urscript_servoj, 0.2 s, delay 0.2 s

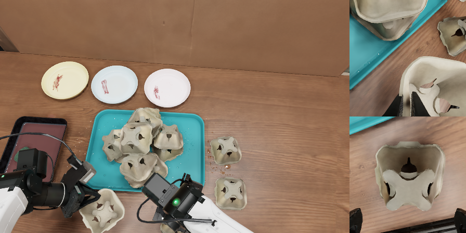R joints 55 83 52 -59 -1 71, 133 -65 90, -1 0 -100, -29 -96 0, 85. L joints 15 66 35 -61 44 52, 172 176 117, 16 -68 -72, -64 -62 45, 8. Camera 51 -42 847, 47 2 -88, 7 -100 2
servoj([0.9522, 1.4425, 0.9030, -1.0327, -0.0162, 1.2404]) # right
rq_move(25) # right
servoj([0.2631, 1.1451, 0.6127, -1.0655, 0.7607, 0.9124]) # left
rq_move(234) # left

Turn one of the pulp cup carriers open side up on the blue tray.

servoj([0.9532, 1.4441, 0.9030, -1.0319, -0.0162, 1.2404]) # right
rq_move(22) # right
servoj([0.2809, 1.1784, 0.5663, -1.0062, 0.7901, 1.0045]) # left
rq_move(255) # left
